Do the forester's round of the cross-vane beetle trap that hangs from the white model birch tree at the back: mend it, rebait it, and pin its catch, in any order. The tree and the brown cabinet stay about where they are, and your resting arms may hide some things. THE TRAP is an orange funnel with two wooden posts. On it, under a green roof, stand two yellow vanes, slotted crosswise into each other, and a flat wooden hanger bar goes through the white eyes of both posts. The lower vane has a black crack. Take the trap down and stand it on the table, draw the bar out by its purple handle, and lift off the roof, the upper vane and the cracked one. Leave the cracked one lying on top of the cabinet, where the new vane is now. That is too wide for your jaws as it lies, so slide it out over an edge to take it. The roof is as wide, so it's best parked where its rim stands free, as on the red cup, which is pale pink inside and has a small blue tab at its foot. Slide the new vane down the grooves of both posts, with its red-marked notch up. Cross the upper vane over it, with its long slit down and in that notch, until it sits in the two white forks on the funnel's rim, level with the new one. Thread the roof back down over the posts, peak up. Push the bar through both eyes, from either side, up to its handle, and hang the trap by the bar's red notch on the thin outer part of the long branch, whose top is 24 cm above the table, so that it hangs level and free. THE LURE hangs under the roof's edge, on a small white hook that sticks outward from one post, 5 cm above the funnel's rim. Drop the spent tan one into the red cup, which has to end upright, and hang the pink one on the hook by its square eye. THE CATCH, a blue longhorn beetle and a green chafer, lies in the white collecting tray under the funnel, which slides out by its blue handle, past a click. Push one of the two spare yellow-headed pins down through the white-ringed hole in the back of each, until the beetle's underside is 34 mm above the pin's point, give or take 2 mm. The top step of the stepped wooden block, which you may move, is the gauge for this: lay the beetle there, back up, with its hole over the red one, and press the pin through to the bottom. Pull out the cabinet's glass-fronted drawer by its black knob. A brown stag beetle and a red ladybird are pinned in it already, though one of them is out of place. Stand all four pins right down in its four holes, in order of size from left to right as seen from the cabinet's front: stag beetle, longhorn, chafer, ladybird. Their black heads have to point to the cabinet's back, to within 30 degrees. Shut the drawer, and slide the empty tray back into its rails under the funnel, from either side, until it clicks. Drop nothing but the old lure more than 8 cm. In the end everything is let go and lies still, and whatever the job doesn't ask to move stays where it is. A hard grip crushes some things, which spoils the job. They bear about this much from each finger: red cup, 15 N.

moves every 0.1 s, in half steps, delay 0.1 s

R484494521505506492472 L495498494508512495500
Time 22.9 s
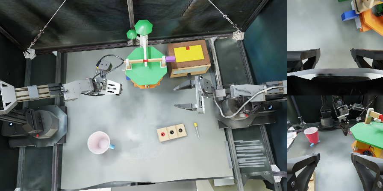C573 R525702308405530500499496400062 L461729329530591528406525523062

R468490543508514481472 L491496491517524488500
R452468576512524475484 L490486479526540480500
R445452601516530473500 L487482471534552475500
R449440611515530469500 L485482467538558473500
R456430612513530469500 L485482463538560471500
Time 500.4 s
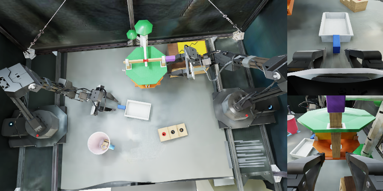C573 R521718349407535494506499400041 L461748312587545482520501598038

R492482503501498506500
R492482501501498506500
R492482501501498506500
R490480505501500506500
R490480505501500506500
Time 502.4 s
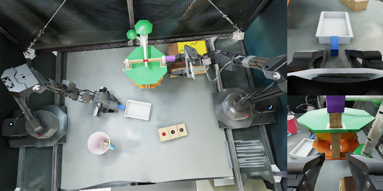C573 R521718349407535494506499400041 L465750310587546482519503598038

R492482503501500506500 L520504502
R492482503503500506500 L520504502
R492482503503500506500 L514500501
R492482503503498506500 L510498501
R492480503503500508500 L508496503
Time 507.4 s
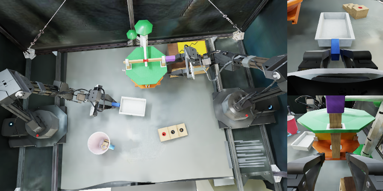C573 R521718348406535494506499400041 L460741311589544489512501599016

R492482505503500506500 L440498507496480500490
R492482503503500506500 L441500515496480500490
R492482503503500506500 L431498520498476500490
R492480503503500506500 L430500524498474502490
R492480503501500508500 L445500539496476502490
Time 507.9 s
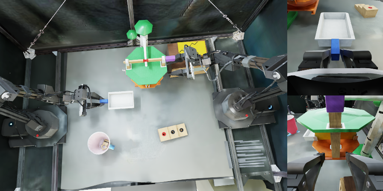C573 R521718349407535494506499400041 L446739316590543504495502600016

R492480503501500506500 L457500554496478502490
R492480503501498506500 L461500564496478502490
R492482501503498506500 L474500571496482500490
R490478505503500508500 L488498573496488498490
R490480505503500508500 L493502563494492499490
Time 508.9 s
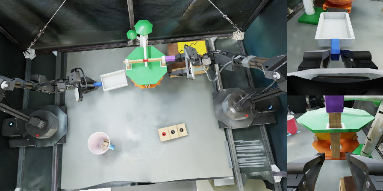C573 R521718349407535494506498400041 L438739338588543519477504597016

R492480503503498506500 L509518509
R490480503503500508500 L508512505
R490478505501500508500 L508512503
R492480505501500508500 L510514501
R492480505503500506500 L514514501
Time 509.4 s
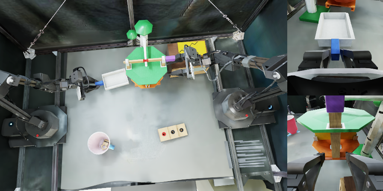C573 R521718349407535494506499400041 L440741339588543520475505597016

R492482505503500506500 L514514501
R492480505503500506500 L508512499
R492480505503500506500 L504506500
R492480503503500508500 L502504500
R492480505503500508500 L502504500
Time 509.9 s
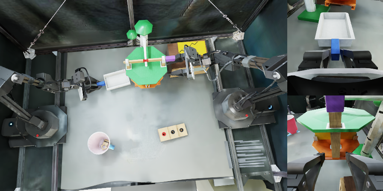C573 R521718349407535494506499400041 L441743340588543520475505597016

R492480503501498506500 L502504500
R492482501501498506500 L502504500
R492482503501500506500 L502504498
R492482503503500506500
R492480505503500506500
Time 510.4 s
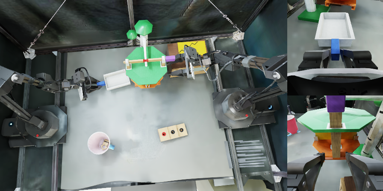C573 R521718348407535494506498400041 L441743340588543520475505597016

R490480505503500508500
R490480503503500508500 L502504498
R492480503501500506500
R492482503501500506500
R492482503503498506500
R492480503503498506500
R492480503503498508500
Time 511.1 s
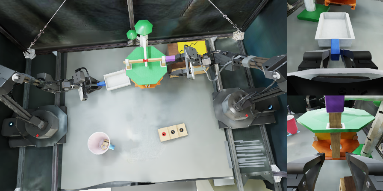C573 R521718348407535494506498400041 L441743339588543520476506597016

R492480503501500508500
R490480505501500508500
R492480505503500506500
R492482505503500506500
R492482503503500506500
R492482505503500506500
R492482505503500506500
R492480505503500506500
R492480505503500506500
R486478503503500508500
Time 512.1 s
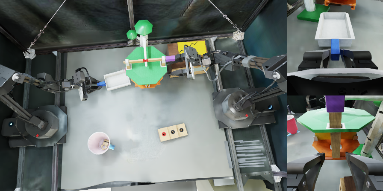C573 R521718349407535494506498400041 L442743339588543520476506597016

R480476504503500510500
R476476502503498510500
R474478504503498510500
R474478506503500510500
R476478506503500510500
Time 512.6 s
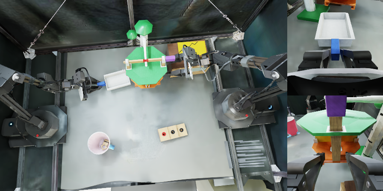C573 R518717348406533494506499400041 L442744339588543520476506597016

R474480504503500510500
R474482504503500508500
R476482504503500508500
R476484506503500508500
R474486506503500506500
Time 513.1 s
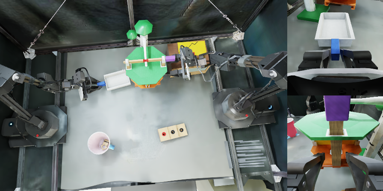C573 R515718348405532494506499400041 L442744339588543520476506597016

R476486506503500506500
R482484506503500506500
R486480505503500508500
R488480505503500508500
R488480505503500506500
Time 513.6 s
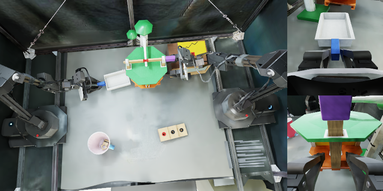C573 R513718348406532494506499400041 L442744339588543520476506597016

R488480505503498506500
R488480503503498506500
R490480503501500508500
R490480503501500508500
R490480503501500508500
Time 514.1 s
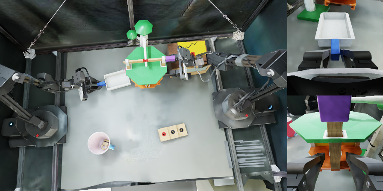C573 R513718349405532494506499400041 L442744339588543520476506597016

R492480503501498506500
R492480501501498506500
R490482503503500506500
R490478505503500508500
R490480503503500508500
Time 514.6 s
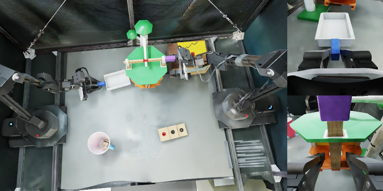C573 R513719348406533494506499400041 L442744339588543520476506597016

R490480503503500508500
R490480503501498508500
R490482503501498506500
R492480503503500506500
R492480505503500506500
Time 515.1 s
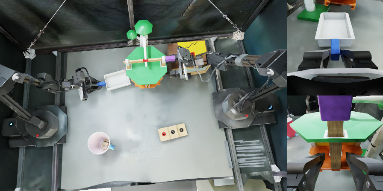C573 R513719348406532494506499400041 L442744339588543520476506597016

R490480505501500506500
R490478503503500508500
R490478503503500508500
R490478503503500508500
R492478503503498508500
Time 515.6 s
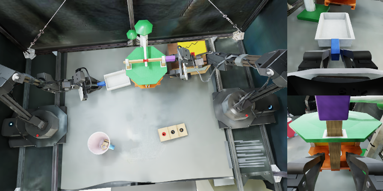C573 R513719349406532494506499400041 L442744339588543520476506597016

R492478503503498506500
R492480503503498506500
R492482505501500506460 L506500499
R493480507503500508460 L514498499
R493482507503500508473 L516500501
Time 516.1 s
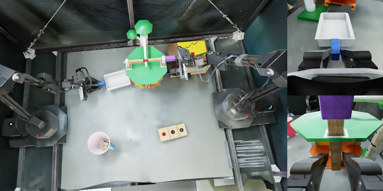C573 R513719348406533493507499400024 L442744339588543520475506597016

R492484505501500508480 L512498501
R492486505501500508480 L504498502
R494488505501502506480 L502498502
R496488504503502506490
R498490504
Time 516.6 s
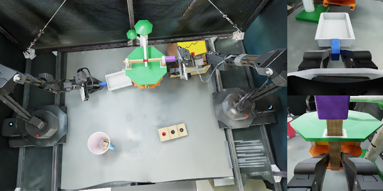C573 R513719348405532493507500400020 L443744339588543519476506597016

R498492502 L502498504
R498494502
R498494502
R500496500
R500496502
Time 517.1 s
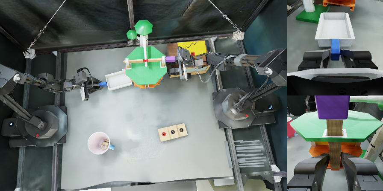C573 R513719348405531494506501400020 L443743339588543520476505597016

R500496500
R500494502
R500494502
R500496502
R500494502
R500494502
R500494502
R500494502
R500494502
R500494502
R500494502
R500494502
R500494502
R500494502
R500494502
R500494502
R500494502
R500494502
R498494500
R500496500
R500494502
R500494502
R500494502
R500494502 L502496500
R500494502 L504490504502502500490
R500494502 L508486503
R500494502 L510486505
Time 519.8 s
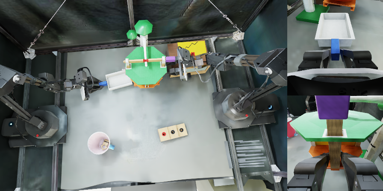C573 R513719348405531494506501400020 L444743340588543519476506597016

R500494502 L512488505502504500490
R500496500 L515490507
R500494502 L516492505
R500494502 L514494503
R500494502 L514494501
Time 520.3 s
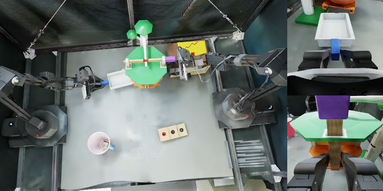C573 R513719348405531494506500400020 L446742340588544518477505597016

R500494502 L514494505
R500494502 L512496503
R500494502 L510490503
R500496502 L506484501
R500496502 L506484501
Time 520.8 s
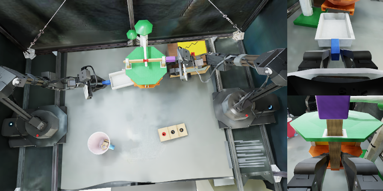C573 R513719348405531494506500400020 L448741340588544518477506597016

R500496502 L504484502
R500494502 L504484498
R498494504 L503486494
R500496502 L501492488
R500496502 L501494488
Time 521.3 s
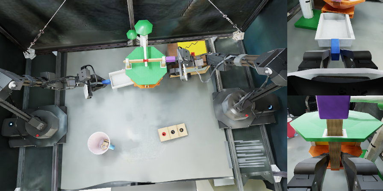C573 R513719348405531494506500400020 L449739340588544519477505597016

R498494504 L500496482
R498494502 L500498480
R498496502 L501496484
R498494504 L501498486502504502490
R498494502 L499500490
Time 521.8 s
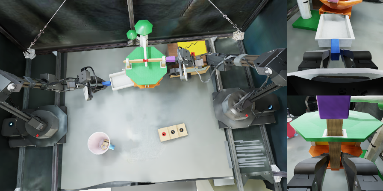C573 R513719348405531494506500400020 L449739338588543518477505597016

R498494502 L500502496500508502490
R498494502 L502502502502512502490
R498496504 L502502504502510502490
R498496504 L505500506502512500490
R498494504 L505500508502512500490
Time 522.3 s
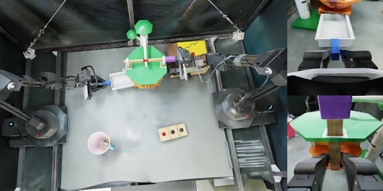C573 R513719348405530494506500400020 L449739339588544515481505598016

R498496502 L505500508502510500490
R498494504 L505502508502510500490
R500496504 L505500510502512500490
R498496502 L503500508502510500490
R498496504 L505500508502510500490
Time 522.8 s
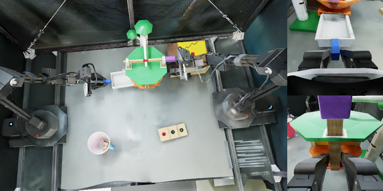C573 R513719348405530494506500400020 L450739341589544509488504599016

R498496502 L505500510502510500490
R498494502 L503500508502510500490
R498494502 L503500510500510500490
R498496502 L503502512500510500490
R498496502 L503500510502508500490
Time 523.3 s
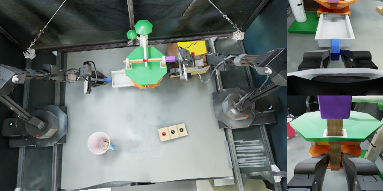C573 R513719348405530494506500400020 L450739344590544503495503600016

R498496502 L509500507502506500490
R498494502 L512498505
R498494502 L512498503500504498490
R500496502 L514498503
R500496502 L518498502
